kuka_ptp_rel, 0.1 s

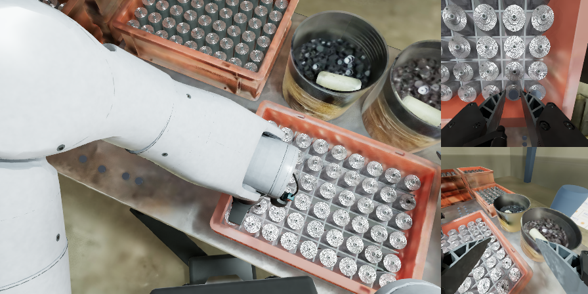R joints 13 57 -8 -127 55 30 49, 251 -413 278, 78 28 -56, 35 -94 1, 78. L joints -35 -97 40 -116 -89 37 -17, 225 -49 108, 0 0 -100, -89 46 0, 25. Camera 102 7 793, 33 -2 -95, -8 -100 0

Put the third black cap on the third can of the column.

L: PTP_REL {A1 -0.71, A2 0.39, A3 -0.33, A4 -0.31, A5 -0.08, A6 0.15, A7 -0.57}
L: GRIP(23.5)
